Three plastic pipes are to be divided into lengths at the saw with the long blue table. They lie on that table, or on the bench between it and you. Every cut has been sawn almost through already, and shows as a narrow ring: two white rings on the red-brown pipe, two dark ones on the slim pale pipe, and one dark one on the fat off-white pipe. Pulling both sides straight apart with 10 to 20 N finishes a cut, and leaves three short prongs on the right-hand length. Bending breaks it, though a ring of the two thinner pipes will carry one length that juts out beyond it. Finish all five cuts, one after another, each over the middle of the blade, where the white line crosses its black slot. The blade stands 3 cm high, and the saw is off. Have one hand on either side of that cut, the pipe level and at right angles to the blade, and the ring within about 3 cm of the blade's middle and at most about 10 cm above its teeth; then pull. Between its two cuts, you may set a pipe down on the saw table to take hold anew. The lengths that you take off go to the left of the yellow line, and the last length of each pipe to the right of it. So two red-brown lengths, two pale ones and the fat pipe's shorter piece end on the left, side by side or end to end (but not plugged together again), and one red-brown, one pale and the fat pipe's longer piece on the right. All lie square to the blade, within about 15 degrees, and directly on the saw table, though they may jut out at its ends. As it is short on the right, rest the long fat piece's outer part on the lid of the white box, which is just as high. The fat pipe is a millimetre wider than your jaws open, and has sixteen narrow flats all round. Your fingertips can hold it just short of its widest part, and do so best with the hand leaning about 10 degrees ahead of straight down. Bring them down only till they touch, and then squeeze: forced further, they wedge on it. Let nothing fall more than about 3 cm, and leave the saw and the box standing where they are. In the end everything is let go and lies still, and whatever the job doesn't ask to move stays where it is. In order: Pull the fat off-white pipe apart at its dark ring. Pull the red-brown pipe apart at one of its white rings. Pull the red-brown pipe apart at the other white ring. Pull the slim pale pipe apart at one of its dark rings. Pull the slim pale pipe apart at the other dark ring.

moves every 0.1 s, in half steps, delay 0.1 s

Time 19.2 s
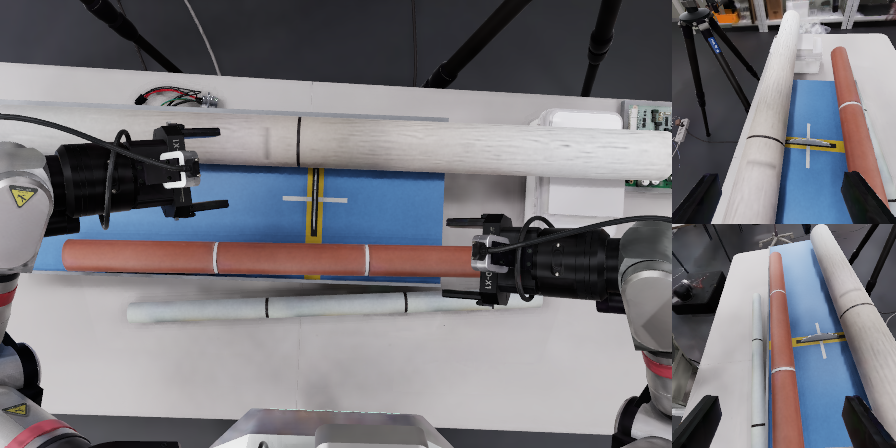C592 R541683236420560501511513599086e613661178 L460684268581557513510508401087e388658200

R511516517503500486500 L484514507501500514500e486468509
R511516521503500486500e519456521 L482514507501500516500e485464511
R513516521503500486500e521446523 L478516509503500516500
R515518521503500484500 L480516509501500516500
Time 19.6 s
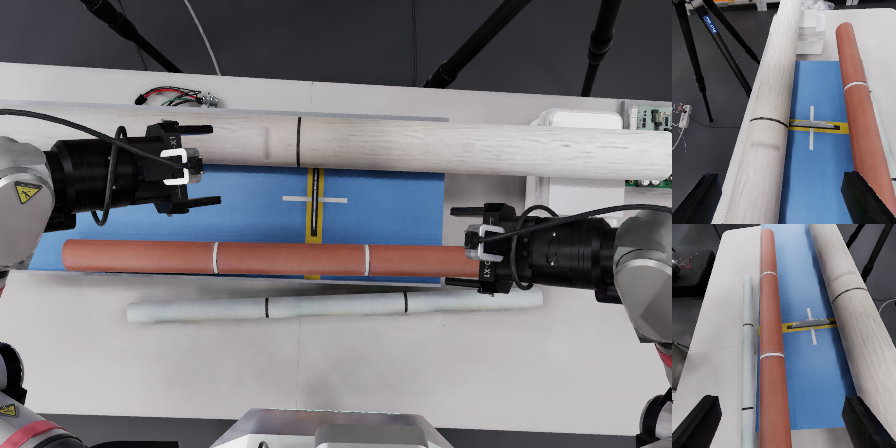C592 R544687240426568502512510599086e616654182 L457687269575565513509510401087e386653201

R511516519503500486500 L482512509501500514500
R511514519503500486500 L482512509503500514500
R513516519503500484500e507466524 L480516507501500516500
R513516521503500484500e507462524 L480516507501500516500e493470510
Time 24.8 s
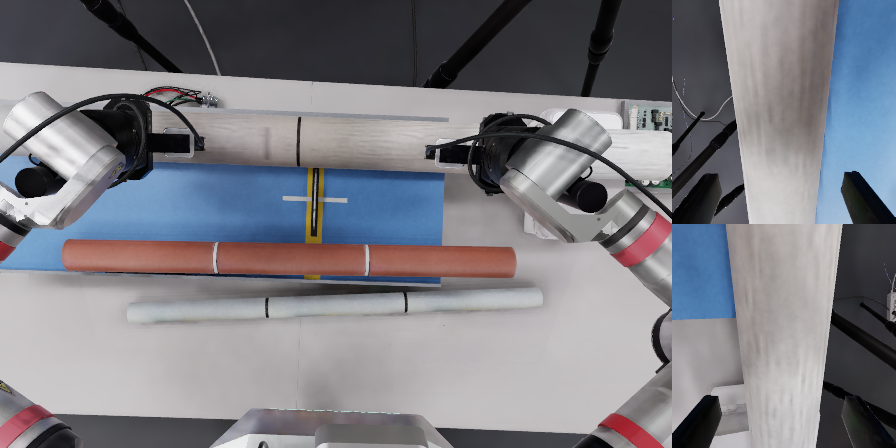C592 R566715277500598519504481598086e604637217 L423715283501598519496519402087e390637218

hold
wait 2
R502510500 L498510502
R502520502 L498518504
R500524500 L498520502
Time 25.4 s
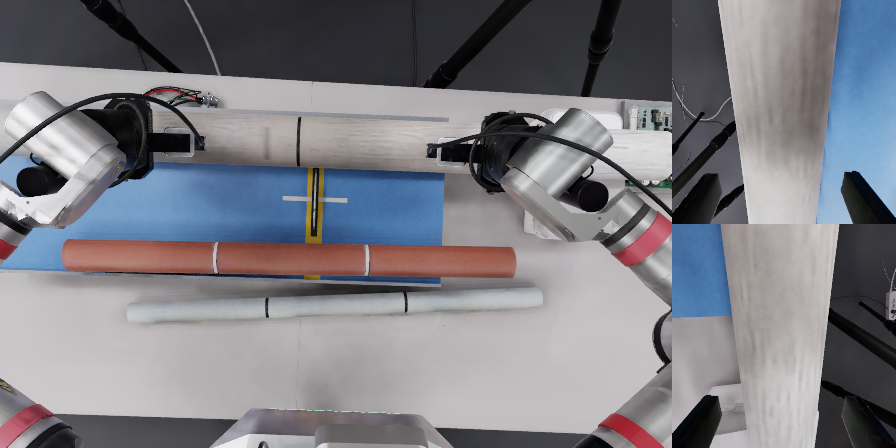C592 R566716278500598520505481598086e604637217 L423717284501598519496519402087e391638218

R500522500 L500518502
R500518500 L500514502
R498516500 L500512502
R498516500 L498512502
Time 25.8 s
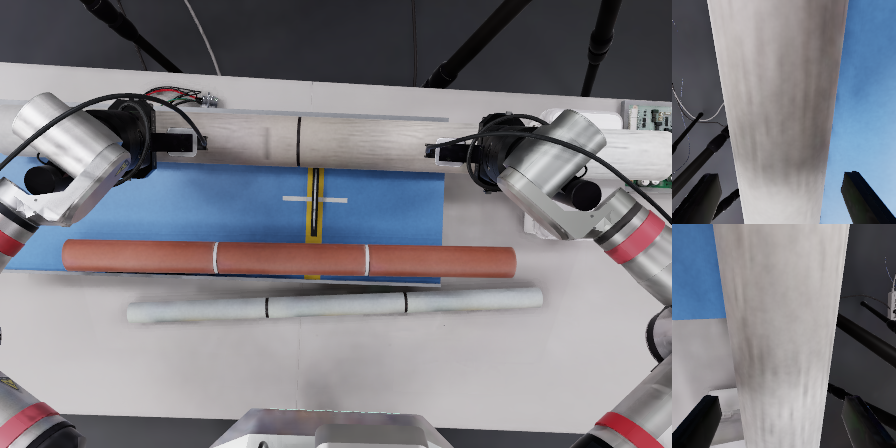C592 R567720278500598519505481598086e603639217 L423720284501598519496519402087e391640219

R500516500 L500512502
R500514500 L500512502
R500514500 L500510502
R498514500 L498508502
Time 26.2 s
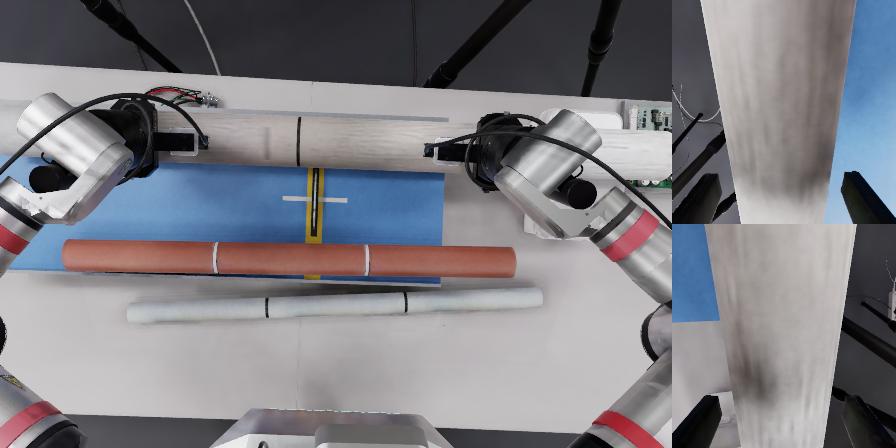C592 R567722279500598519505481598086e602640217 L423722285501598519496519402087e392641219

R500512500 L500508502
R498510500 L500508500
R500506498 L500504500
R498506498 L498504500
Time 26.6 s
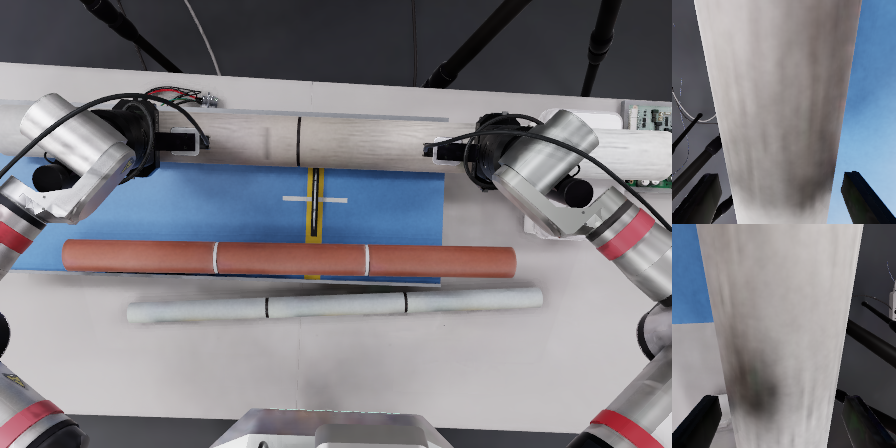C592 R567724279500598519505481598086e602641218 L423723285501598519496519402087e392642219

R500508500 L500506500
R500510500 L500506500
R498508498 L500506502
R498506498
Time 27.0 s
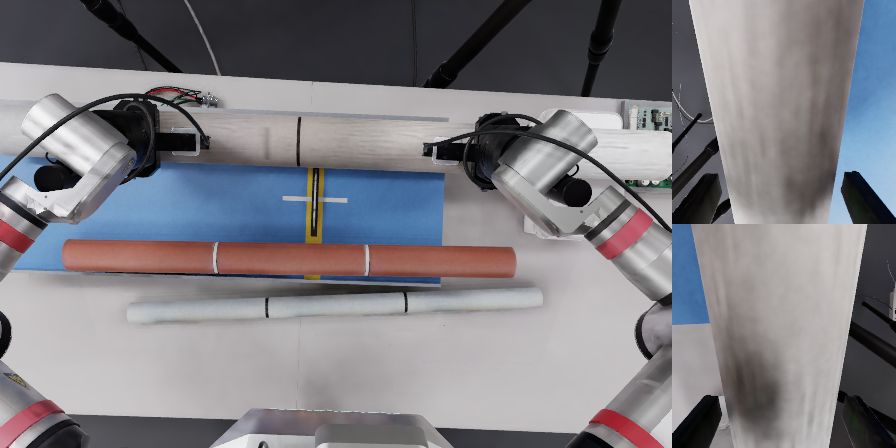C592 R567725279500598519505481598086e601642218 L423724285501598519496519402087e393642219

R498506498 L500504500
R500508500 L498504500
R500510500 L498506500
R500508498 L500506502
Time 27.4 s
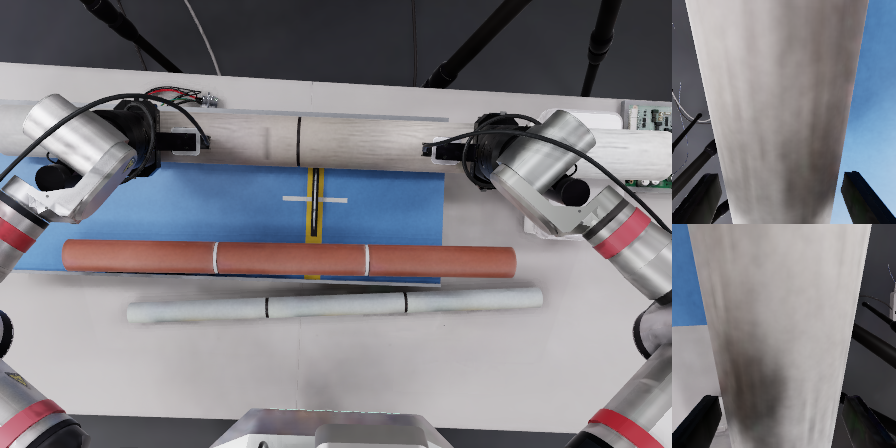C592 R567726279500598519505481598086e601642218 L423725285501598519496519402087e393643219

R498508498 L500506502
R498508500 L500504502
R498508500 L500504502
R500508500 L500506500
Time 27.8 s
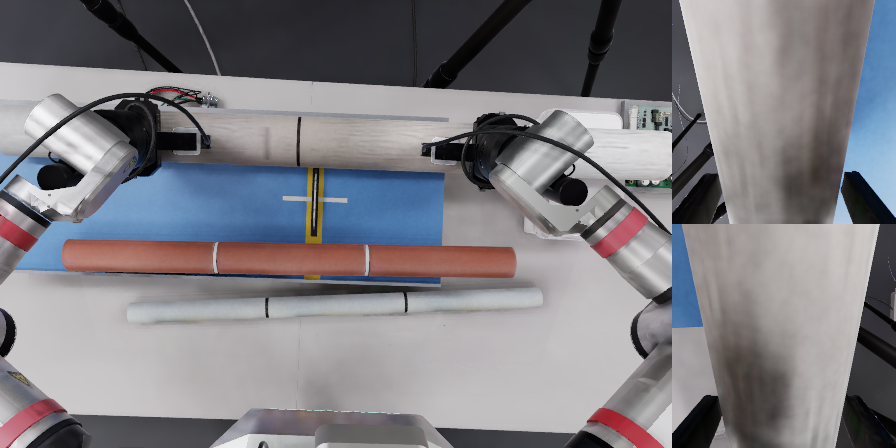C592 R567727280500598519505481598086e601643218 L423726286501598519496519402087e393643220

R500506498
R500502498
hold
hold
R498502498500500498487 L500500500500500502486
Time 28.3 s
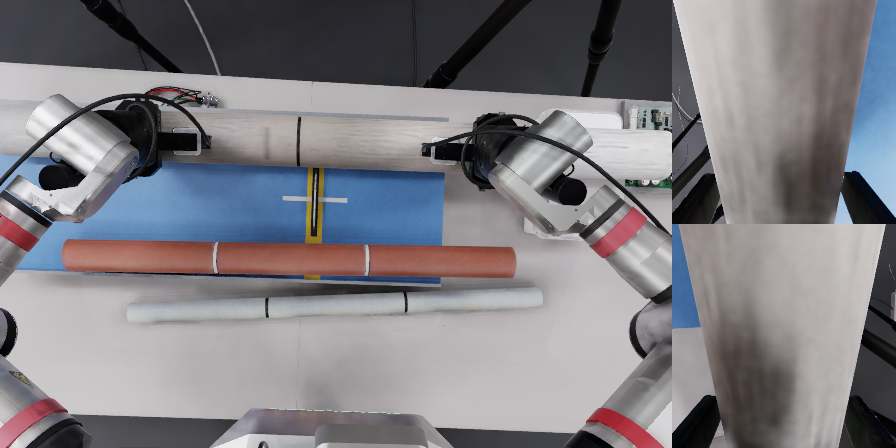C592 R567727280500598519505481598086e601643218 L423726286501598519496519402087e393644220

R498502498500500498487 L500500500500500502486
R500502500500500500488 L500500500500500500488
R500502500500500500488 L500500500500500500488
R500500500500500500488 L500500500500500500488
R500500500
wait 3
R500488498 L500488498
R500476498 L500476498
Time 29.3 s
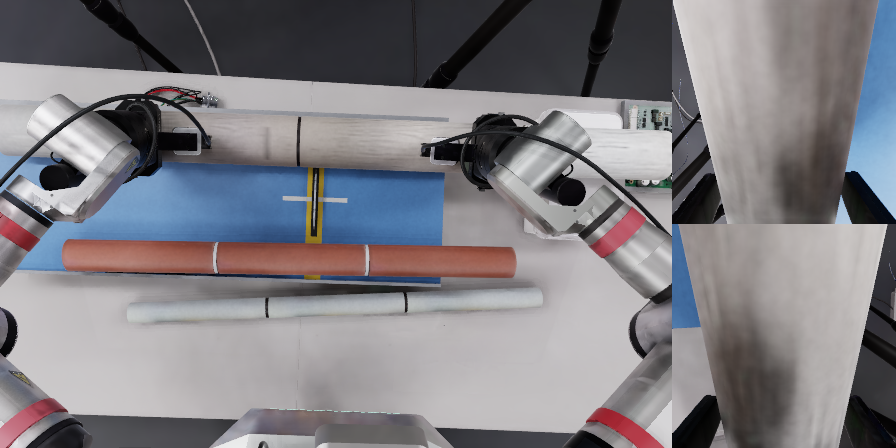C592 R567727279501598519505481598086e601643218 L423726285501598519496519402085e393643220

R500470502 L500470502
R500464504 L502464504
R502462500 L504462500
R502468500 L502470502
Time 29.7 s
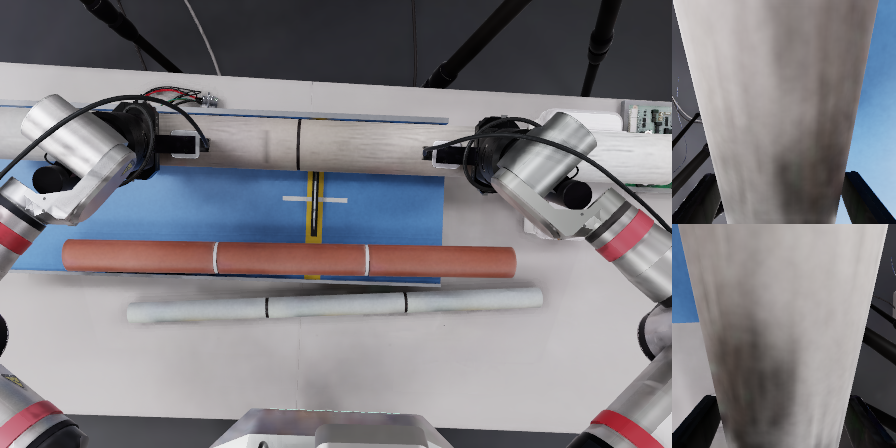C592 R567723277501598518505482598086e602640217 L423721283501598518496518402085e392641219

R502472498 L504472498
R504472492 L503472490
R502476494 L504476494
R503480490 L503482490
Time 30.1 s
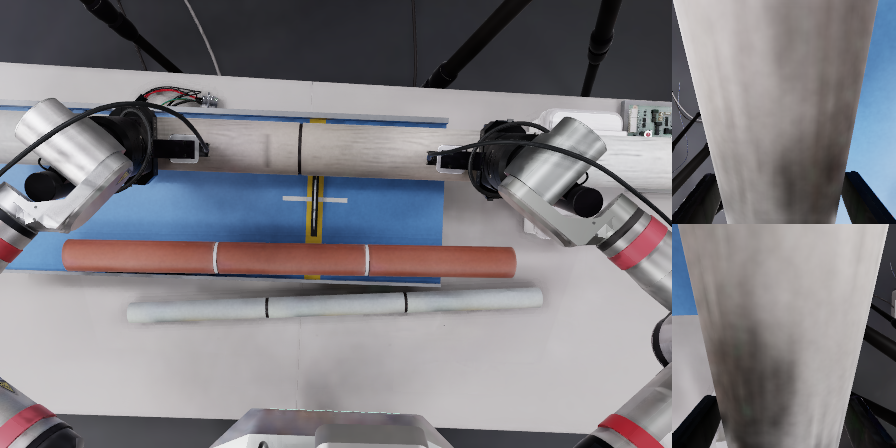C592 R568719275501598518505482598086e605638215 L424717281501598518496518402085e390638217

R505482484 L505484484
R503484488 L505486486
R503488486 L503490486
R505490482 L505490482
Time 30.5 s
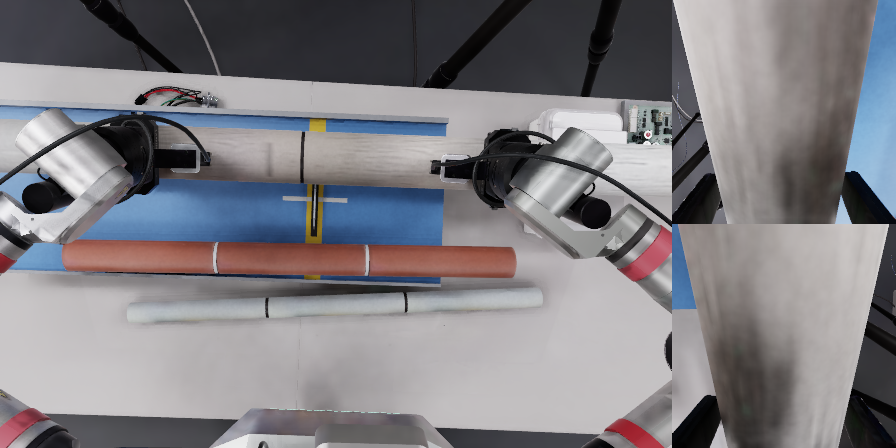C592 R569718270501598518504482598086e607636213 L425716277501598518496518402085e388636215

R505490480 L507492480
R505490482 L507492482
R505492482 L507494482
R505494484 L505494484
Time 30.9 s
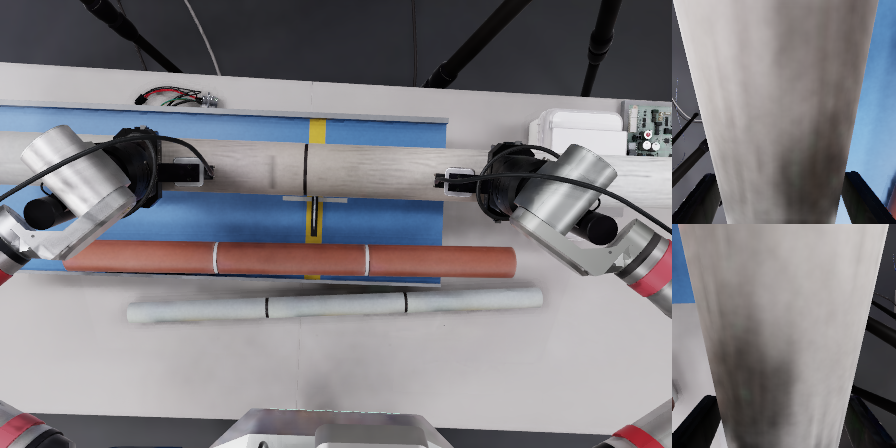C592 R570717265501598518504482598086e610634209 L426716271501598518496518402085e386634213

R505494486 L505496486
R505494486 L505496488
R503494488 L503496488
R501494490 L503494490
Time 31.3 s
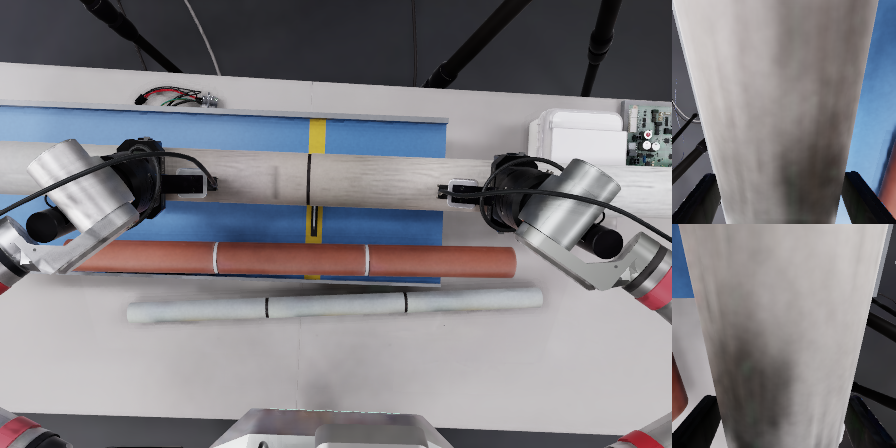C592 R571717261501598518504482598086e612632207 L427716267501598518496518402085e385633212

R504494492 L504494492
R504496492 L504496492
R502496494 L502496494
R502494496 L502496496
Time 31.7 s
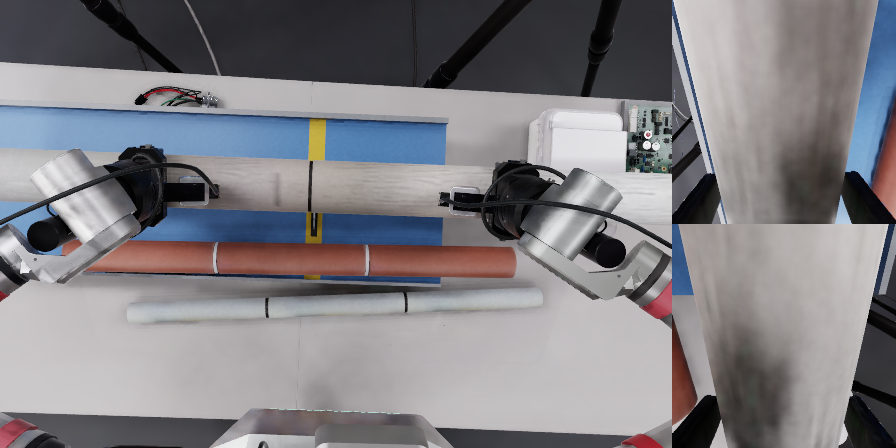C592 R572717259501598518504482598086e613632205 L428716265501598518496518402085e385633211

R502494496 L504496496
R502494496 L502496496
R502494498 L502496498
R502494500 L502494500
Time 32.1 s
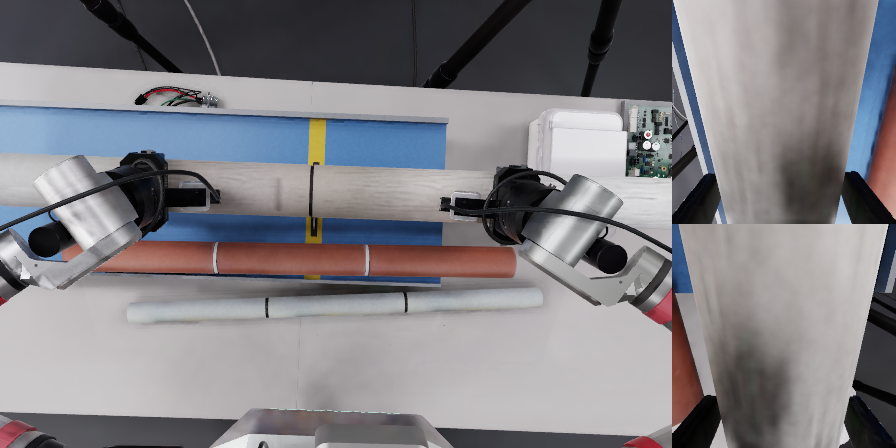C592 R572717257501598518504482598086e614631204 L428716263501598518496518402085e384632210

R502494498 L502494498
R502494498 L502496498
R502496500 L502496500
R500496500 L502496500
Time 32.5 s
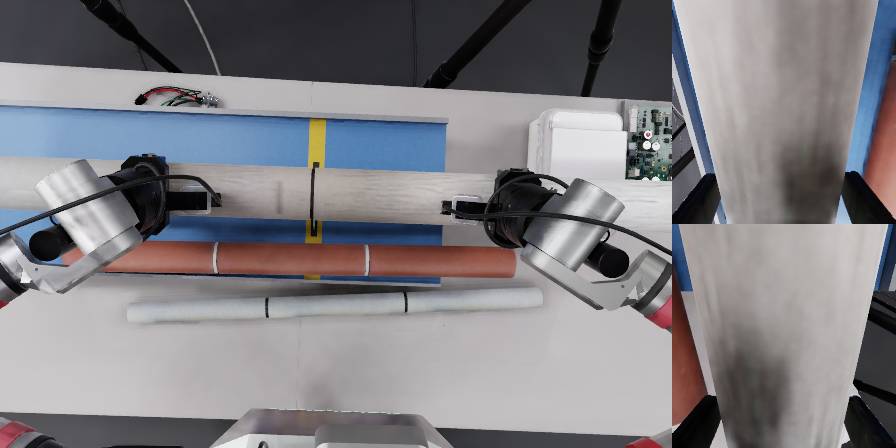C592 R572717256501598518504481598086e614630203 L429716262501598518496518402085e384632210

R502494500 L502496500
R502494498 L502496498
R500494498 L502494498
R500494500 L500496500
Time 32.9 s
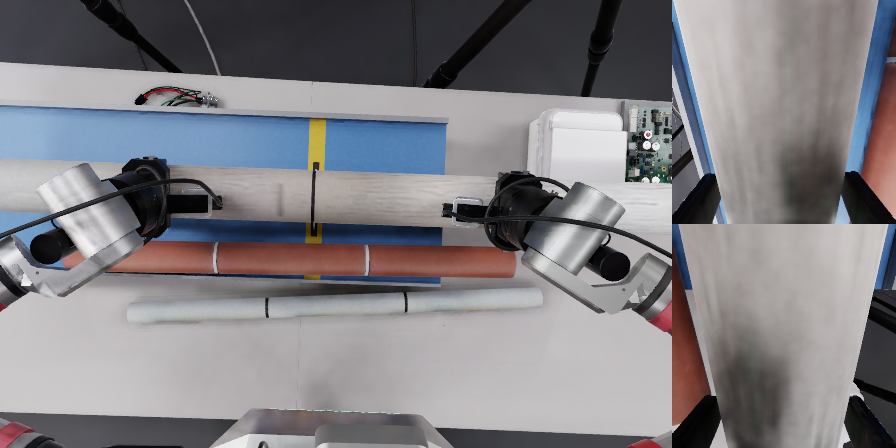C592 R573718255501598518504482598086e615630203 L429716261501598518496518402085e384632209

R502494500 L502496500
R502494500 L502496500
R500496502 L500496502
R498496504 L500494504
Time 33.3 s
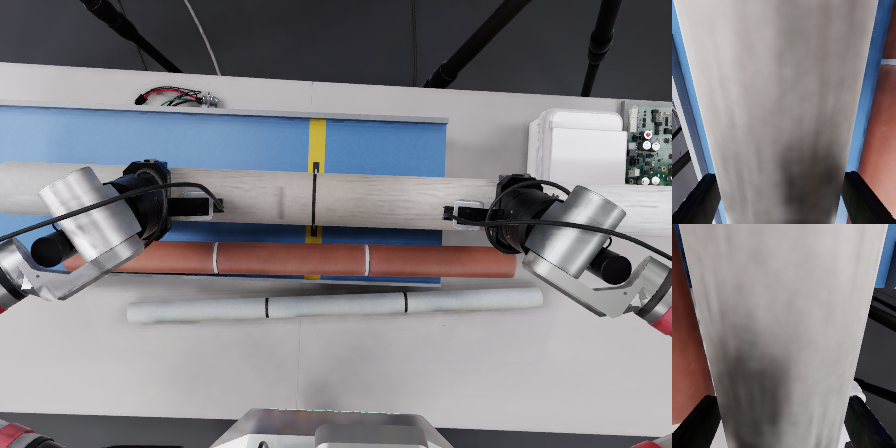C592 R573718254501598518504481598086e615630202 L429716260501598518496518402085e383631209

R498494504 L500494504
R500494504 L500496504
R500494504 L500496504
R500494504 L500496504
R500496504
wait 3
R506500500 L494500500
R510500499 L488500501
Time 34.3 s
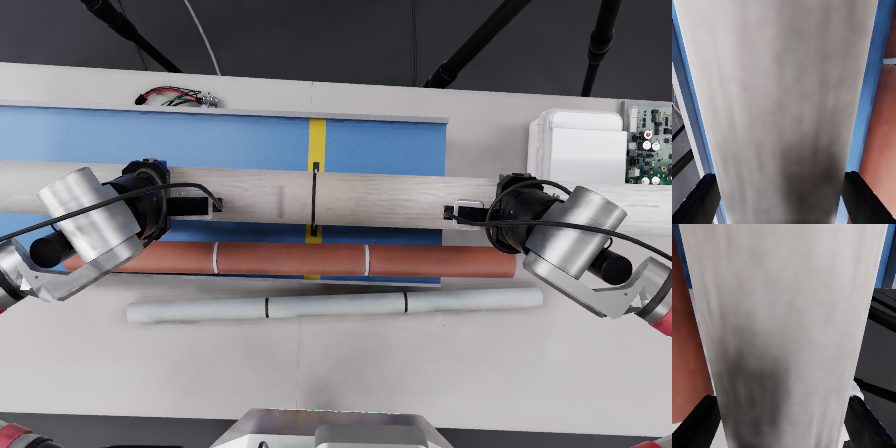C592 R573717254500598519505481598086e615629202 L429715261501598519496519402085e383631209

R514500499 L486502499
R518502499 L482502499
R520502499 L478502499
R522502499 L476502499
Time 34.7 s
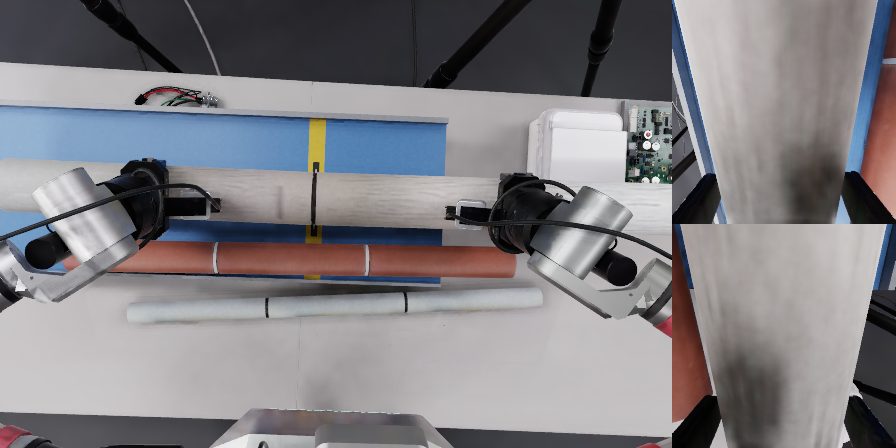C592 R573716254499598520504480598086e616628201 L429715261503598520495520402085e383630208

R526504497 L474502499
R526504499 L474504501
R526504499 L474504501
R524502499 L476502499
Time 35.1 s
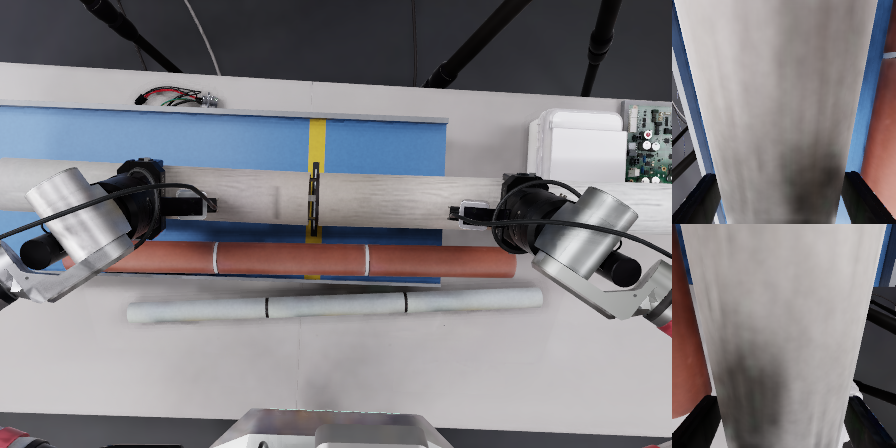C592 R575716254498598520504480598086e616628200 L428715261503598520495520402085e382629207

R524502497 L474502499
R510504497 L490502499
R506504498 L494504496
R508504498 L492504496
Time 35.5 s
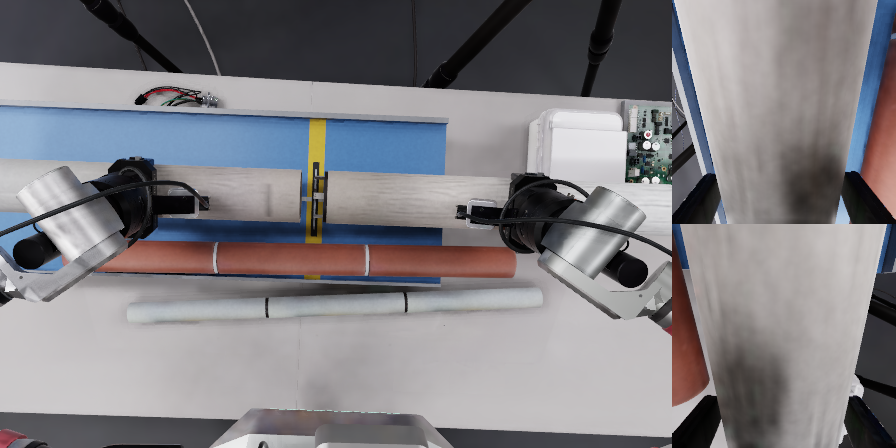C592 R578716254500598520504480598086e616627199 L424715261501598520496520402085e382628207

R510502497 L492502496
R508504496 L492502498
R508504496 L492502498
R508504498 L492502498
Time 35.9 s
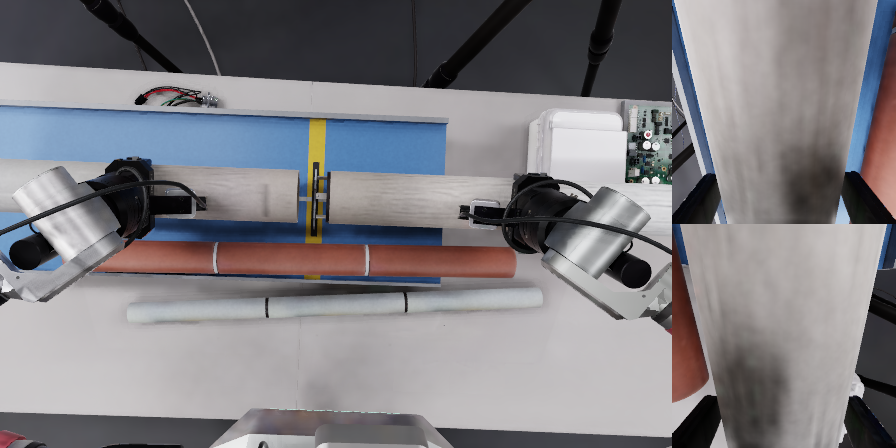C592 R579717254500598520505480598086e617627199 L423715261501598520496520402085e382628206

R510502497 L492502496
R508502498 L494502498
R506504498 L496502498
R502504498
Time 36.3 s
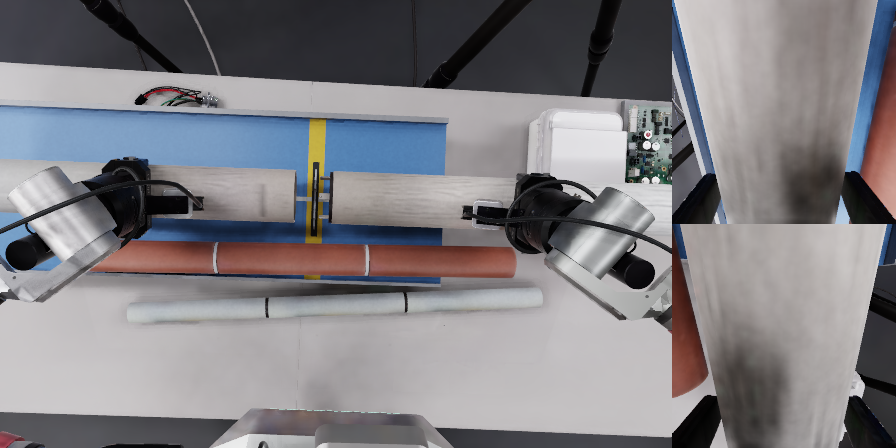C592 R580716254501598520505480598086e617626198 L422715261501598519496519402085e382627206

R502504498
R502504498
R502504496
hold
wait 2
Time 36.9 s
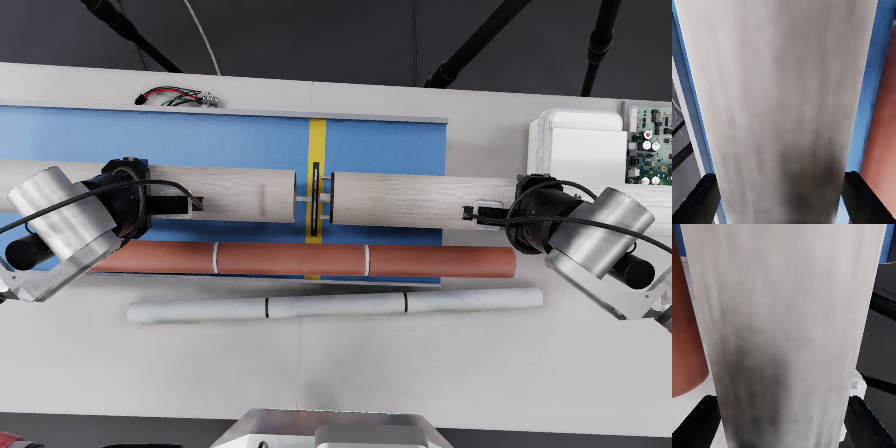C592 R580717254501598519505481598086e617627199 L422715261501598519496519402085e382628206

hold
R503500512 L501502512
R505502524 L501502522
R506500532 L506502530
R503498526 L505500524
R501498526 L505500526
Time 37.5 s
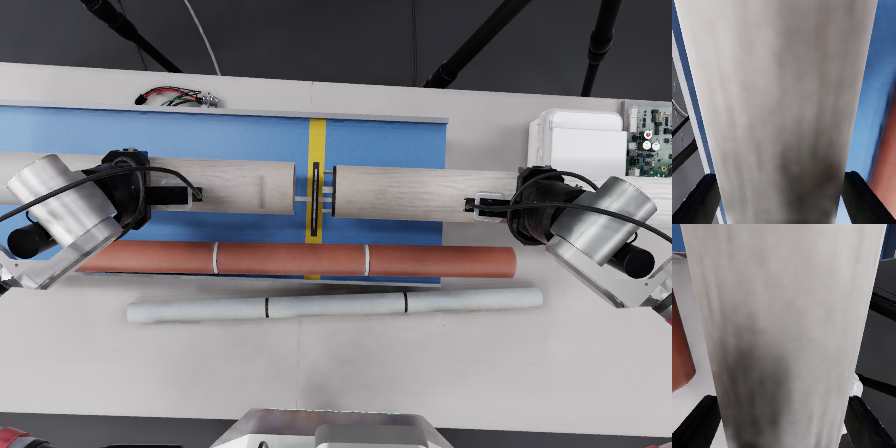C592 R582718258501598519504481598086e616628201 L422716265501598519496519402085e383630208

R504498530 L503500528
R504498534 L506500532
R504498534 L506500532
R504498532 L506500532
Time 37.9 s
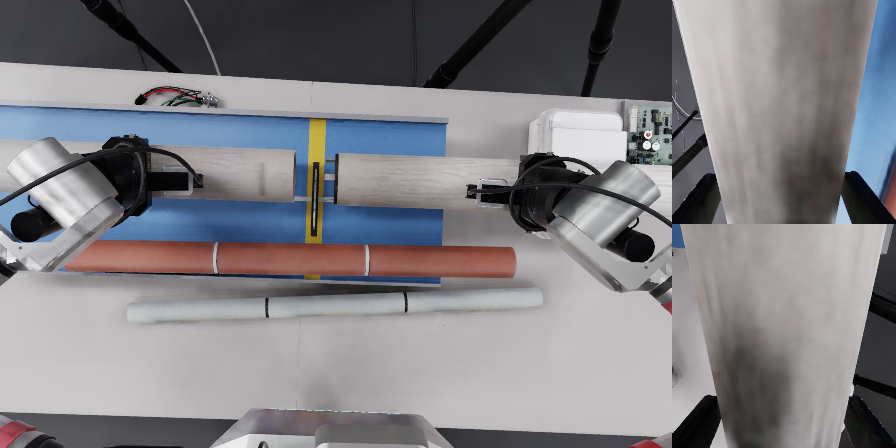C592 R582718264501598519504481598086e614630203 L422716271501598519496519402085e385633211

R504498532 L504502530
R503496528 L505502526
R503498528 L505502524
R504498530 L505502526
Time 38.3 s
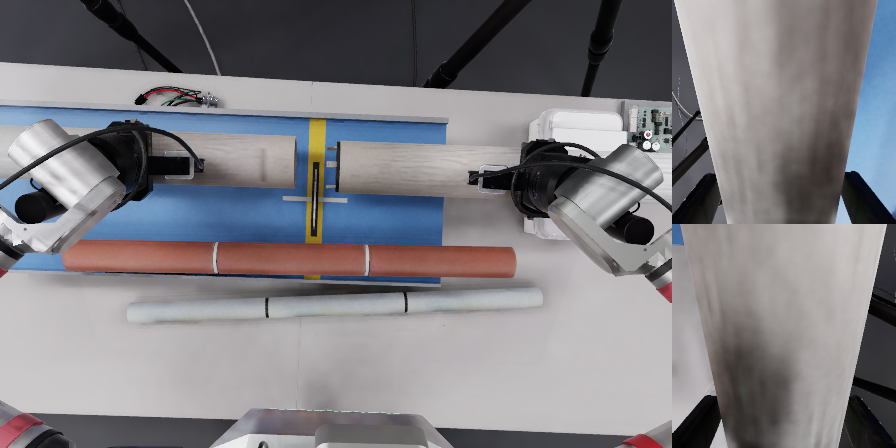C592 R584719269501598519504481598086e613632206 L422717276501598519496519402085e387635214

R504498530 L503502526
R501496524 L505500520
R501500522 L505502518
R501504522 L505506518
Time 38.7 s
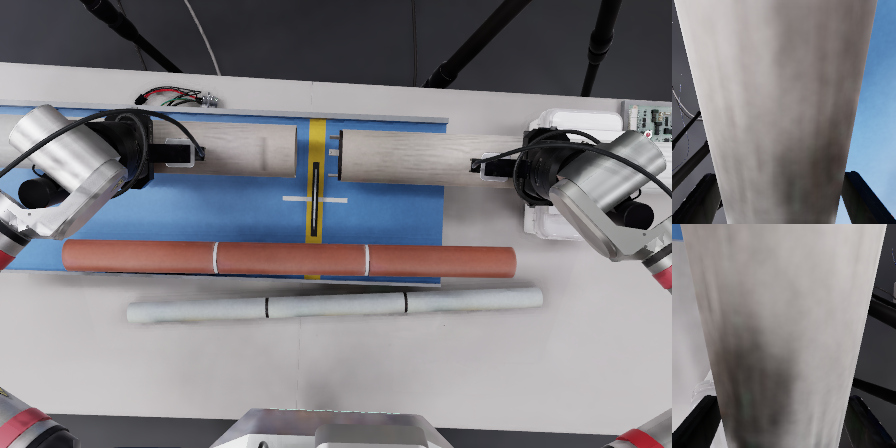C592 R584719273501598519504481598086e611634208 L422718281501598519496519402085e389637216

R503504522 L503508518
R501500516 L503506512
R499502514 L503506510
R499506512 L504508510
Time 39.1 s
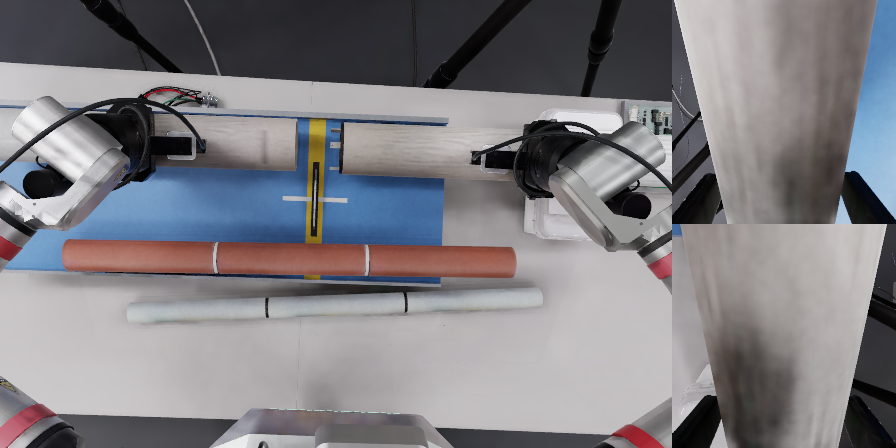C592 R585721276501598519504481598086e609636210 L422719283501598519496519402085e391639218

R501508512 L504510510
R503508510 L504508510
R502506508 L502506508
R500506506 L502506506
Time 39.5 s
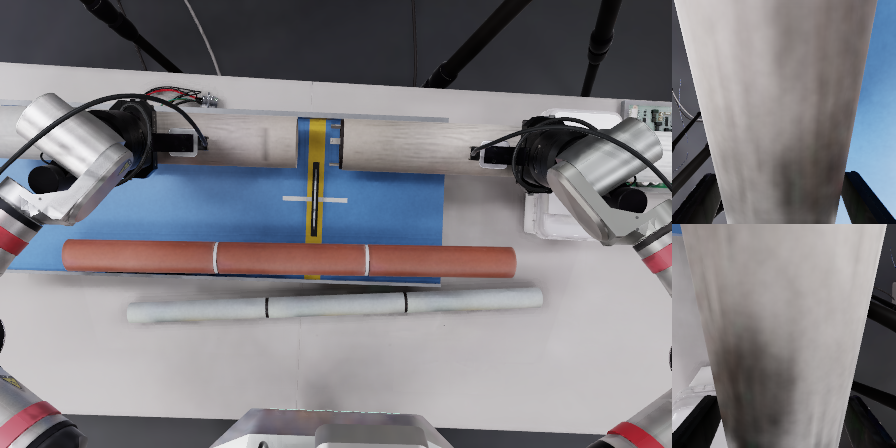C592 R585723278501598519504481598086e608637211 L422721285501598519496519402085e392641219

R500506504 L504508504
R500506502 L504508504
R502508502 L502506502
R502508502 L502506502
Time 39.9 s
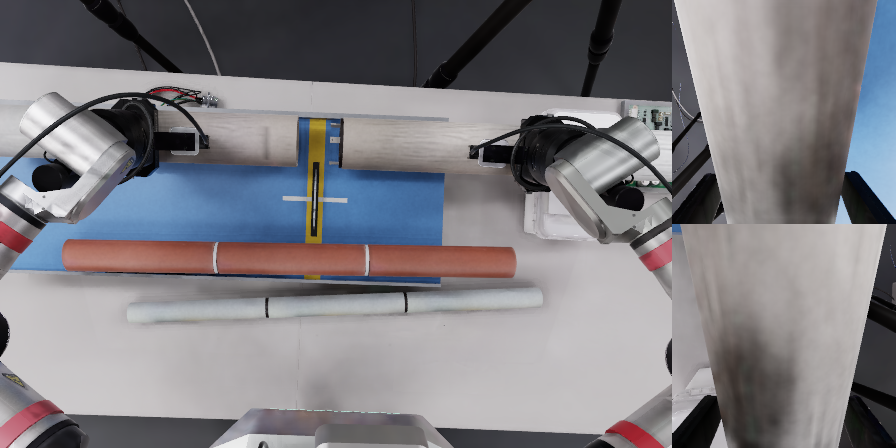C592 R585724278501598519504481598086e608638212 L423722285501598519496519402085e393642219

R500506502 L502506502
R500504502 L502506502
R500504502 L502506502
R502504502 L502506500
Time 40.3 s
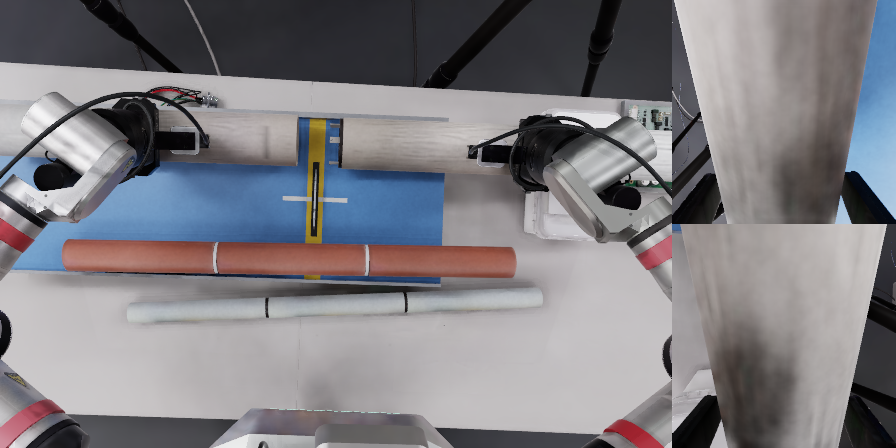C592 R585725278501598519504481598086e607639212 L423723286501598519496519402085e393642220

R502506502 L502506500
R502506502 L502506500
R500506500 L502506500
R500504502 L502508500
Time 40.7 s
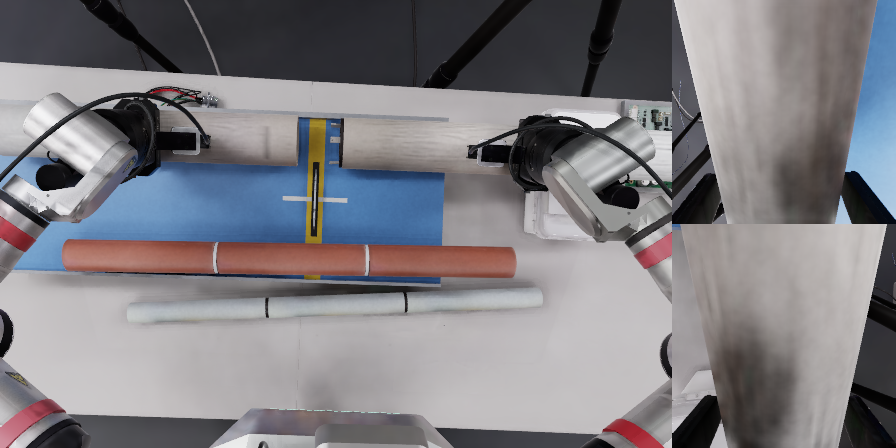C592 R585726278501598519504481598086e607639212 L423724285501598519496519402085e393643220

R500506502 L502508500
R502506502 L502506500
L502504500
R502500500500500500514 L502502500500500500514
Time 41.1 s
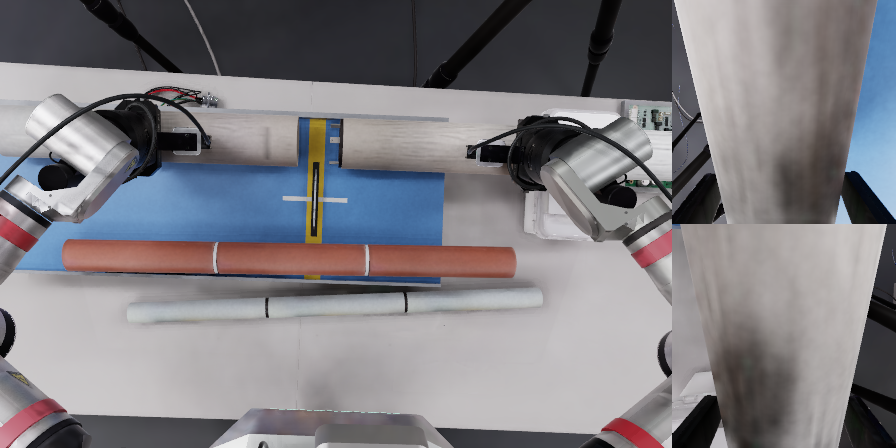C592 R585727279501598519504481598086e607640212 L423726285501598519496519402085e393643220

hold
hold
hold
hold
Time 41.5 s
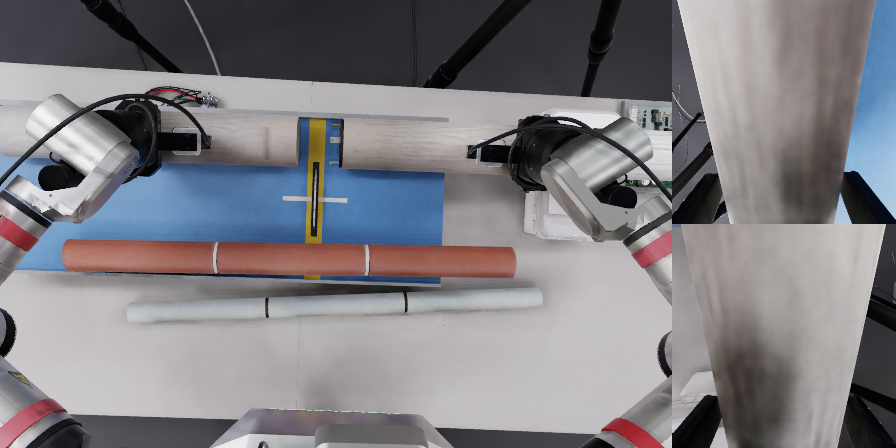C592 R585727279501598519504481598085e607640212 L423726285501598519496519402085e393643219

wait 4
R500498500501498510500 L500498500499502490500
R500494498501496520500 L500496500499504480500
R504492498501498520500 L492492498499502480500
R502492496499498518500 L492488496499502482500
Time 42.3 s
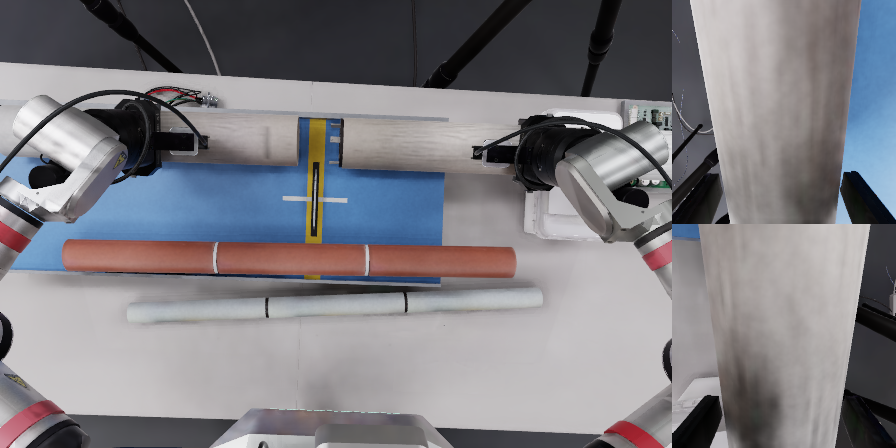C592 R585726279490597520504480598086e609639210 L424725285512598518495519402086e392643218

R502484494499498510500 L492486496499502490500
R504478494 L492486496
R498474492 L496484494
R494472492 L498480494
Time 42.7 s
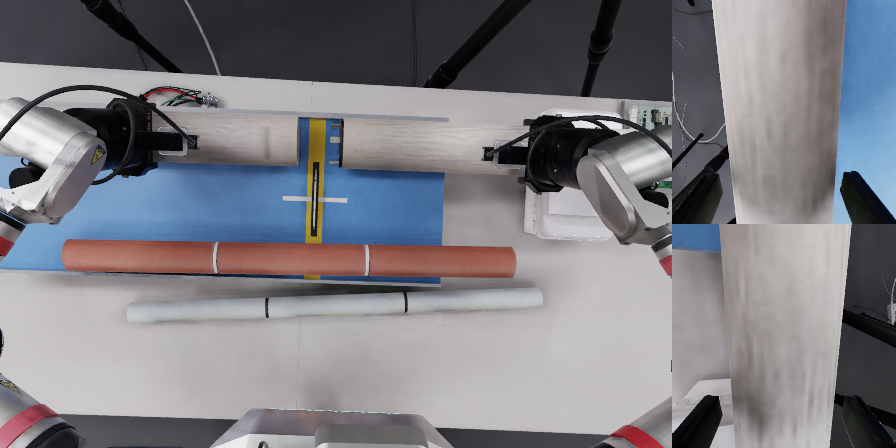C592 R585721278485597519504481598086e611637208 L423722285517597518495519402086e390641216

R494472492 L498478494
R494474492 L498476494
R496482494 L498482496
R490486491 L498484494
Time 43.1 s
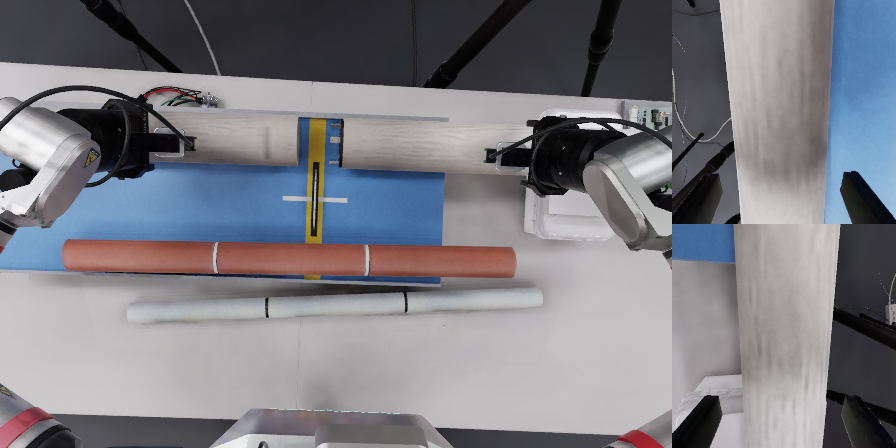C592 R584716276485597519504481598086e612634207 L423718284517597518495519402086e389638215

R483486487 L499482488
R483486489 L497482488
R481492487 L495488486
R477496485 L497490484
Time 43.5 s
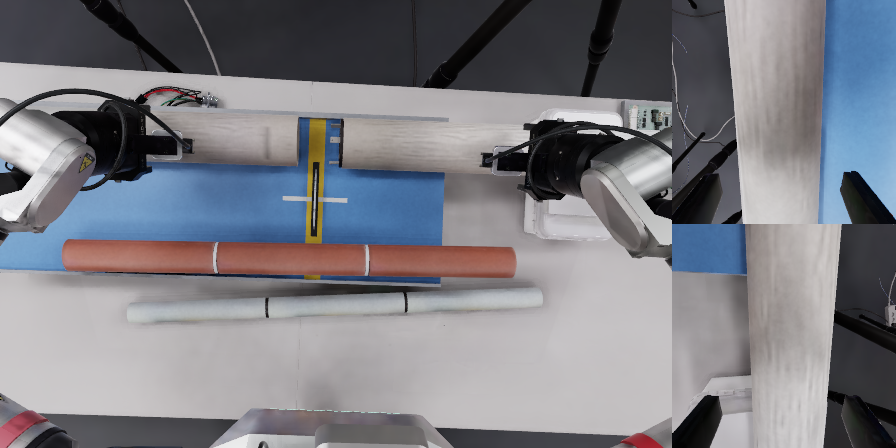C592 R581714274485597519504481598086e613632206 L423714282517597518495519402086e387636214

R475500483 L497492484
R483502489 L497494490
R483502489 L498498492
R479504485 L497500490
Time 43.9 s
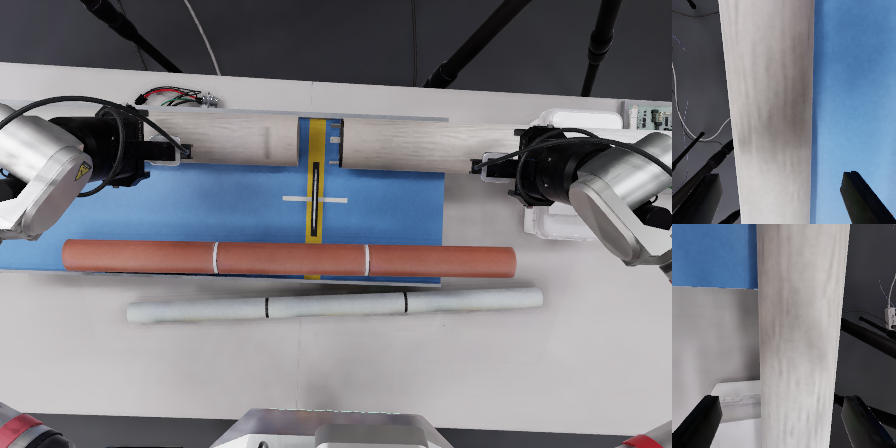C592 R577713272485597520504481598086e613631205 L423713280517597518495519402086e386634213

R475504483 L497500488
R475506483 L497498490
R475506483 L497498490
R473504481496500500500 L496500490
